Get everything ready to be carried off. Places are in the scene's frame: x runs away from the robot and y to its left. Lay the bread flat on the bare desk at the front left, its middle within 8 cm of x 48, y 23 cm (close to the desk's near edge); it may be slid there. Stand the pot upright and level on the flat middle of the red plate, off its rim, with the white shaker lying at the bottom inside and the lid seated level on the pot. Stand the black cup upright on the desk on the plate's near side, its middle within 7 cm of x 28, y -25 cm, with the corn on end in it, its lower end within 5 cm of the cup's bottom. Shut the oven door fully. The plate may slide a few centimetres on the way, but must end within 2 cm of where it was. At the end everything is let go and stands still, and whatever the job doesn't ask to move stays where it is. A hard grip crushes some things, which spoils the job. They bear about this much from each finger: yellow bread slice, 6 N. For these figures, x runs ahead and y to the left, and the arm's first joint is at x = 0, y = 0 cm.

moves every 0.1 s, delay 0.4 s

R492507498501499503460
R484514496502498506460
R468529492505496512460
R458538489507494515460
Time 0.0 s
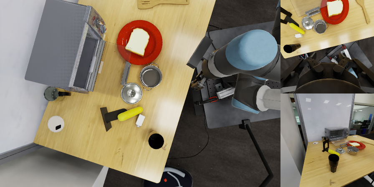C587 R557650278500600501554499584085

R449547486508493518460
R447549485508492518460
R446551485508493519465
R447551485508492519480
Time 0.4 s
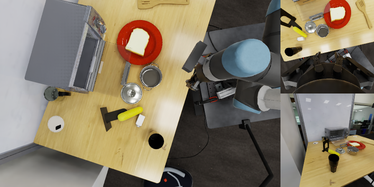C587 R549656277490599505551501586050

R448551485508493519495
R448551485509492519500
R447551485509493519500
R448551485509492519500
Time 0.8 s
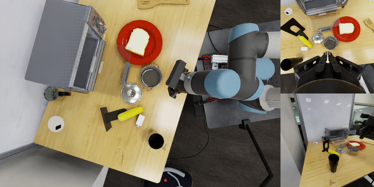C587 R529673271465593513542503591003

R450550486508493518499
R452548486508493517499
R463538489506495513499
R473528491505496510499
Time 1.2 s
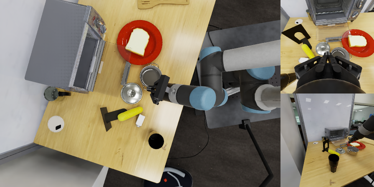C587 R511688267444581517534503594001

R488514496502498505499
R496508498
R501502500
R501502500
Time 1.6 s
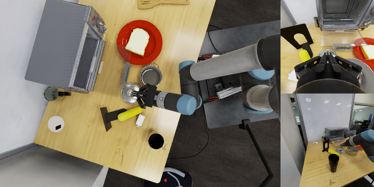C587 R492705262425563519525501597001

R501502500
R502502500
R501502500
hold
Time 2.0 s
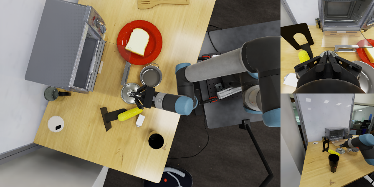C587 R490707261422560519523500597001

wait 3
R491509501
R481518502
R472524503
R470524504
R472519505
R475516506
R486500504
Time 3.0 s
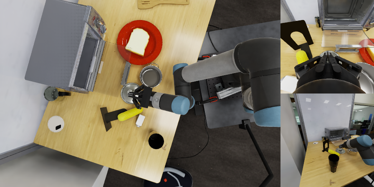C587 R486711261423560519523500597001

R495487502
R501473500
R501469500
R498460501
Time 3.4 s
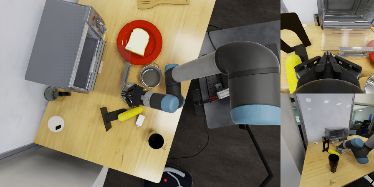C587 R477718263423561519523500597001

R495454501
R488447503
R483446504
R474448507
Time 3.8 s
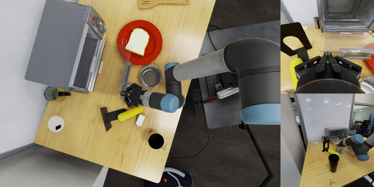C587 R476710263423561519523500597001

R469453508
R466460509
R466466509
R468472509
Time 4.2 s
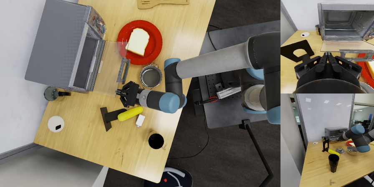C587 R472693264423561519523500597001

R469477508
R472482508
R473485507
R475490507
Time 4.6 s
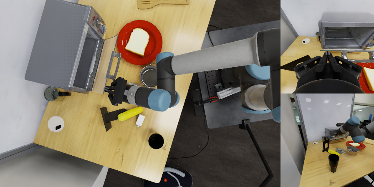C587 R460680266423561519523500597001

R477494506
R479498506
R480499506
R487499504
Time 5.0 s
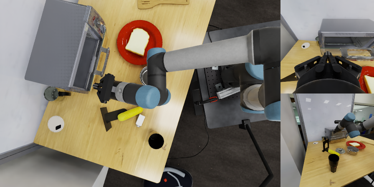C587 R452675269423560519523500597001

R494499502
hold
hold
R511498498
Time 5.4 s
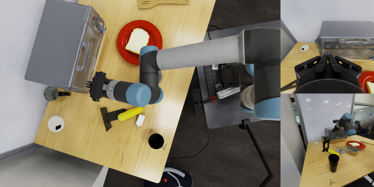C587 R444673270422560519523500597001

R523498495
R544498496501498498537
R556499499502495496537
R550502509508480487536
R535506518512466479524
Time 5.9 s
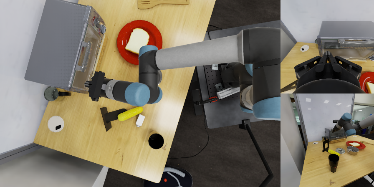C587 R445673271423561519523500597001

R521509529515456474512
R519511534515456473500
R517511537516457474500
R517510538516457474500
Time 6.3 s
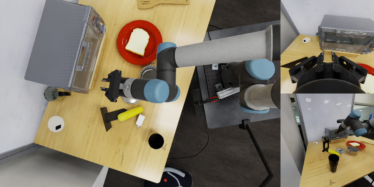C587 R461675271427568511508493599032

R518511539516455478500
R518512541515452482500
R518514543514450486500
R518514544513450487500
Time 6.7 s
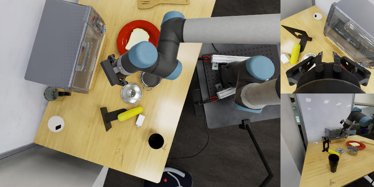C587 R469679284455589493450482585038

R518515545513450487500
R518515546513450487500
R518515545511449491500
R517515544507448495500
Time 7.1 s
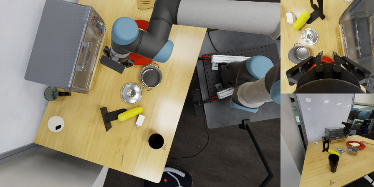C587 R474684296479597491411485544038

R517515544503447499500
R517514544501447500500
R517514542501449501500
R516513539501452500500
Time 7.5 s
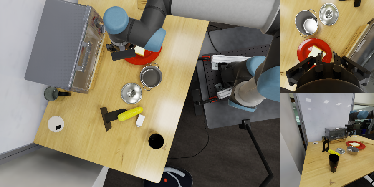C587 R482690314499600500404499472038

R513509530501464500500
R509506522500474500500
R505503510500488500500
R502501504500495501500
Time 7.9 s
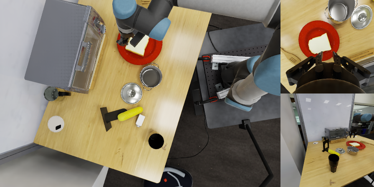C587 R488695330498600501442500419038

hold
hold
hold
hold
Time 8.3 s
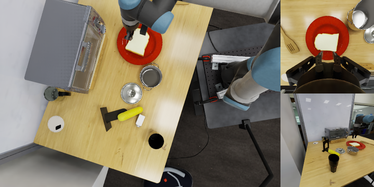C587 R491698337498600501469500405038

R498504501502500505500
R496509503504500511500
R491519506507500521500
R488525508509500528500
R486530509511500533500
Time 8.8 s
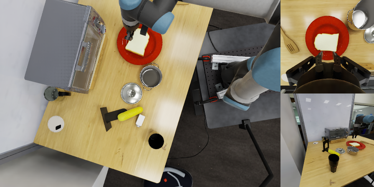C587 R491698337497600501469500405038

R486530509511500534500
R488527507509500529500
R491523505508500524500
R495520503504500513500
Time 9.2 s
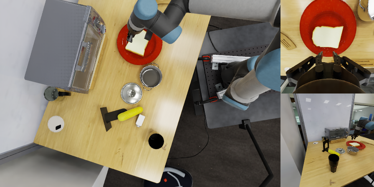C587 R487705339470595510468500405038

R498521501502500505500
R499520501
R500519500
R501513500497500494500
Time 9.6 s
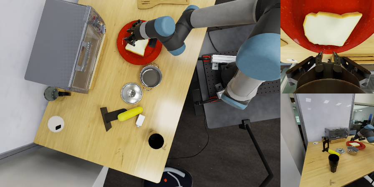C587 R483713341441578520468500405038

R502507499495500488500
R503502499493500478500
R503502498492500472500
R504501498490500469500
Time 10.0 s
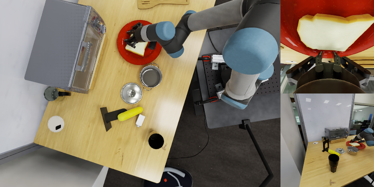C587 R483720342438575521468500405038

R504501498489500469500
R505501498490500470500
R504501498491499471500
R514500494495499483500
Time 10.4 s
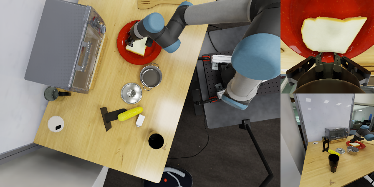C587 R484722341462591513468500405038

R523499491498500493500
R532499488
R531498490
R532497490
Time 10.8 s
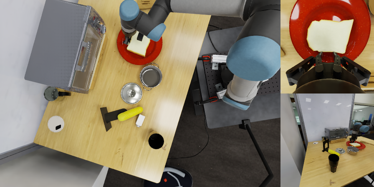C587 R486722341497600501468500405038

R532496490
R532495490
R532494490
R531492490
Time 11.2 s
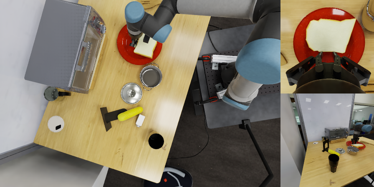C587 R496722337501600500468500405038

R531491490
R531491490
R532492490
R532494490
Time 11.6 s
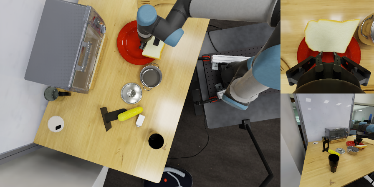C587 R509720333501600500468500405038

R532496491
R530498491
R527498492
R516499495
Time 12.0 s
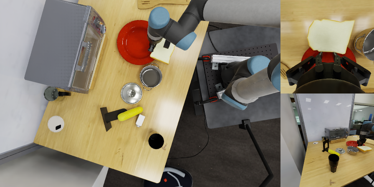C587 R520717329501600500468500405038

R507499499
hold
hold
hold
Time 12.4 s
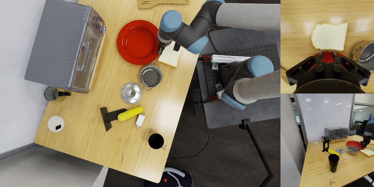C587 R530716325501600500468500405038

hold
R500490500
R500479500
R495464487500506500508
R491458474499511500508
R484470451499522500508
R480487438499527500500
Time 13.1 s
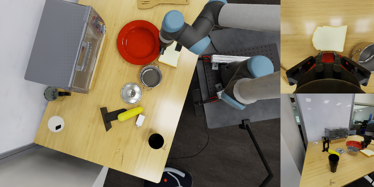C587 R532715325501600500468500405038

R477499428499532500500
R477500428499532500500
R478500428499532500500
R478501428499532499500
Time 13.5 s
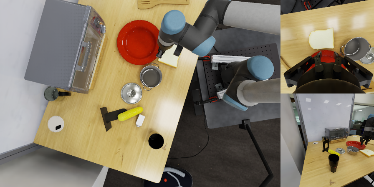C587 R528703314501600499452500413046

R477500428499531499500
R477501427499532499500
R477501427499532500500
R478501427499532500500
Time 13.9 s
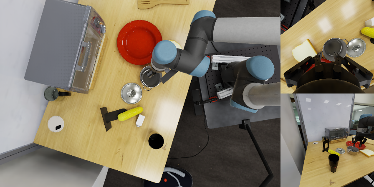C587 R521703288501600498421499439046

R477501427499532500500
R478501427499532499500
R478502429498531499500
R480502431498529499500
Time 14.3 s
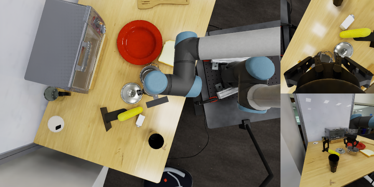C587 R513703262500600497403500476046

R484501446499522500500
R489501460500517500500
R494501480500508500500
R497501490500503500500
